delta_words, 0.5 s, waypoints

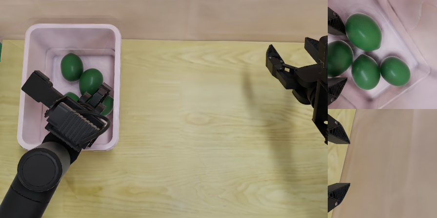R 265 782 310, -16 61 78, 98 -1 21, 72. L -166 935 221, -1 93 38, 61 -30 73, 78. Camera 971, 0 98 22, 100 0 0

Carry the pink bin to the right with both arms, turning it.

R left 64 down 11 near 33 tipaway 3 ccw 11 tipleft 1 close 17 L left 16 up 73 away 14 tipaway 23 ccw 3 tipleft 21 open 1
